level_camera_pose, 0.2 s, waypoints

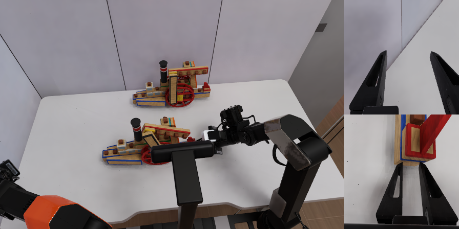R 101 790 479, -77 62 12, -12 -33 94, 19. L -508 630 300, -58 53 61, 73 1 69, 51. Camera 830, 0 78 62, 100 0 0
R525697370423562512488467594019 L373657325442553561573501569051

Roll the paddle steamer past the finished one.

R519698369423563513489467594018 L373657325442553562573501568051
